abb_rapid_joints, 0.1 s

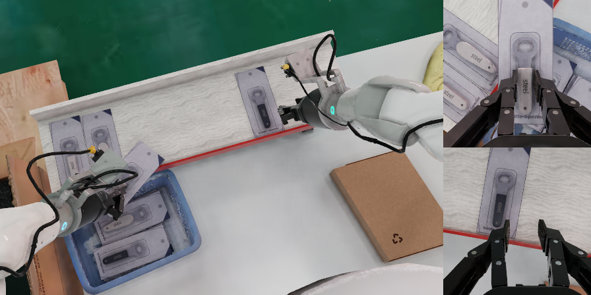R joints -64 59 75 80 -103 -57 132, 560 -172 176, 40 11 -91, 18 -98 -4, 35. L joints 76 -40 -90 -78 88 56 -59, 497 221 148, 31 -30 -90, -81 -58 -9, 20. Camera 226 73 1201, 27 -7 -96, -27 -96 0
T_ROB_R: MoveAbsJ [-64.4,58.8,74.5,80.4,-102.6,-57.2,132.3], vmax, fine, tool0;
T_ROB_R: g_MoveTo 35.2;
T_ROB_L: MoveAbsJ [76.2,-40.1,-90.2,-77.8,87.6,56.1,-58.9], vmax, fine, tool0;
T_ROB_L: g_MoveTo 19.9;

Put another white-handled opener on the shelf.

T_ROB_R: MoveAbsJ [-66.5,64.8,73.3,79.7,-108.9,-57.2,141.1], vmax, fine, tool0;
T_ROB_R: g_MoveTo 34.4;
T_ROB_L: MoveAbsJ [75.4,-41.2,-89.3,-80.2,91.4,55.0,-67.0], vmax, fine, tool0;
T_ROB_L: g_MoveTo 0.0;
